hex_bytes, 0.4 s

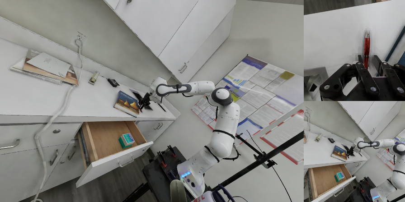R 130 355 833, 1 100 -4, -80 -1 -60, 32. Camera 374, 20 26 94, 79 -61 0

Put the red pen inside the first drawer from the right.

7F88007FB7ED8047EFA2E
